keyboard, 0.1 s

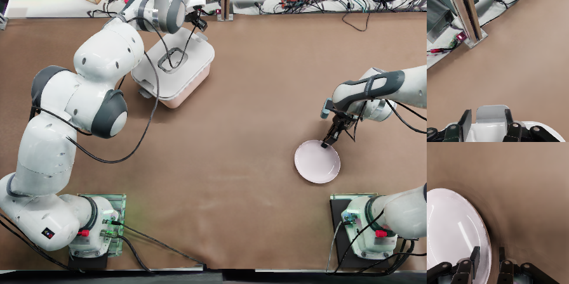R 450 1029 336, -23 88 -41, 45 47 76, 26. L -79 851 793, 25 91 32, 75 3 -66, 44. Camera 1051, -2 95 32, 100 2 0

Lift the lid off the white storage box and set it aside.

L> a14 r4 s16 i1 l1
